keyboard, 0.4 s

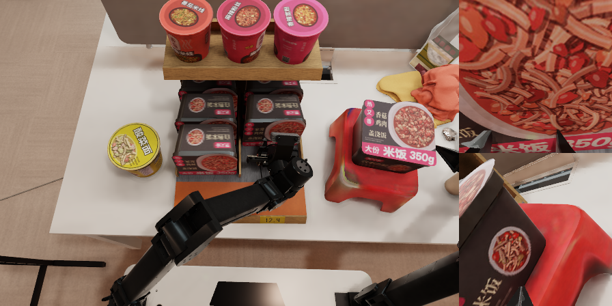R 539 691 303, -62 33 71, 72 60 35, 0. L 128 798 375, -6 36 93, 99 17 0, 43. Camera 873, 0 92 39, 100 0 0

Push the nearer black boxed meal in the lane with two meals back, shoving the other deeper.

L> d19 r20 s24 k1 e3 l4 x43
